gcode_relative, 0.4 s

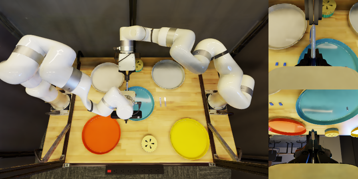R 95 78 179, -79 0 -61, 0 -100 0, 1. L 28 79 135, 61 0 -79, 0 -100 -1, 10. Camera -306 39 1015, 37 -1 -93, 0 -100 0

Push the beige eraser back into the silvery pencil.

T1 G91 G1 X-3.4 Y0.3 Z-2.5 A0.0 B0.0 C0.0 S0.0
T2 G91 G1 X0.0 Y0.0 Z0.0 A0.0 B0.0 C0.0 S3.8
